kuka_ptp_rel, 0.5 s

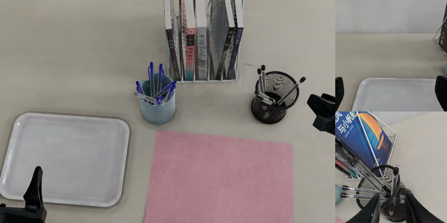R joints -28 92 -27 -77 -55 65, 341 -281 133, 76 48 -44, 26 -84 -47, 27. L joints -4 2 0 0 19 -1, 181 285 183, 96 -5 -26, -5 -100 0, 100. Camera 3 -4 853, 40 2 -92, 1 -100 -2

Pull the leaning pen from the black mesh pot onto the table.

R: PTP_REL {A1 -0.24, A2 1.64, A3 -1.31, A4 -0.90, A5 -1.11, A6 0.84}
R: GRIP(26.9)
